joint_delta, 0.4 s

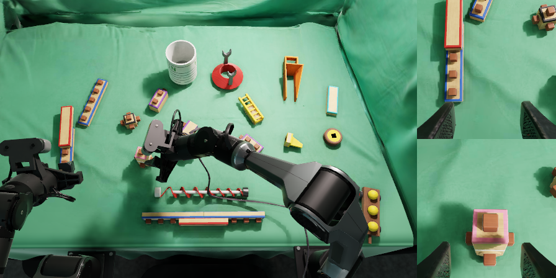R joints 48 114 -75 59 26 -80, 278 130 89, 14 69 -71, 98 -22 -2, 50. L joints -6 45 -43 11 56 -11, 207 315 200, 61 5 -79, 8 -100 0, 48. Camera 0 0 851, 38 -2 -92, -2 -100 1

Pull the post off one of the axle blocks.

R512549469529475475499 L500500500500500500501
